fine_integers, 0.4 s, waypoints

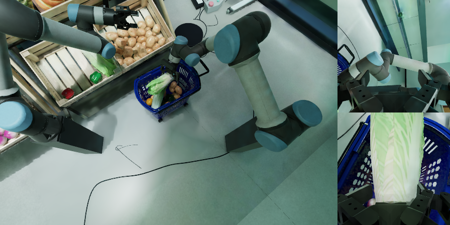R 397 -27 423, -37 30 -88, 63 77 0, 72. L 499 121 822, 10 -97 -24, -19 -25 95, 85. Camera -221 -29 1475, 33 -1 -94, -1 -100 0
39750,-2723,42250,-8936,-25074,-2308,7243,49859,12097,82241,18153,-974,2285,8466

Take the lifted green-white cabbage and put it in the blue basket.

41032,-5127,28410,-9801,-24852,746,3302,49855,12076,82226,18148,-986,2285,8500
